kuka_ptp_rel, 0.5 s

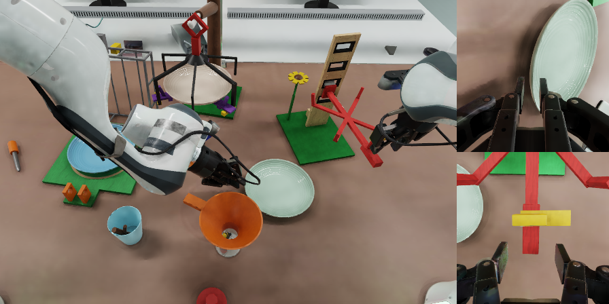R joints -17 -52 43 -166 43 128 -20, 322 -399 207, 16 5 -99, 22 -97 -2, 50. L joints -30 37 -32 -113 -110 171 58, 332 -55 46, 1 -71 -71, 1 -71 71, 17. Camera -134 6 728, 65 -4 -76, -2 -100 3

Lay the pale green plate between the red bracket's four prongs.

R: GRIP(50.0)
L: PTP_REL {A1 -1.88, A2 2.58, A3 1.06, A4 2.84, A5 -0.86, A6 0.42, A7 1.00}
L: GRIP(16.2)
